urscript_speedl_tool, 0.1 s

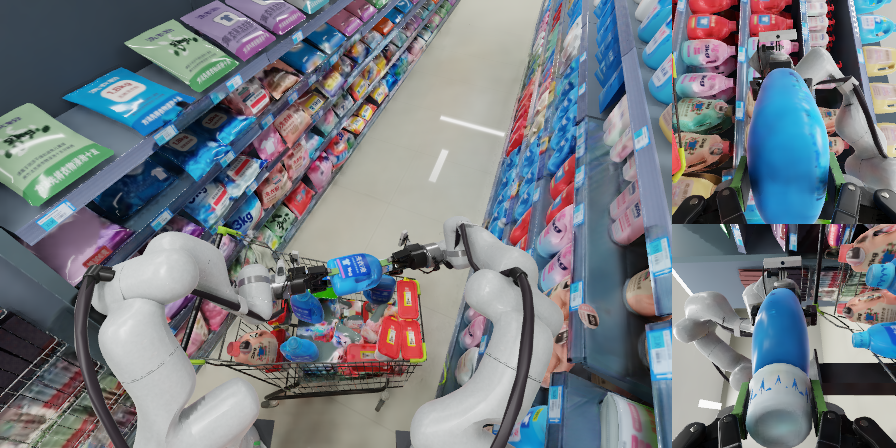R 180 1016 621, -96 -4 -29, -4 100 -1, 53. L 22 1012 581, 98 0 21, 0 -100 0, 67. Camera 2151, 1 78 63, 100 -2 0

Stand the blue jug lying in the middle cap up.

speedl(in_tool([0.000, 0.000, 0.000, 0.00, 0.00, 0.00]), a=5) # right
rq_move(219) # right
speedl(in_tool([0.000, 0.000, 0.000, 0.00, 0.00, 0.00]), a=5) # left
rq_move(159) # left
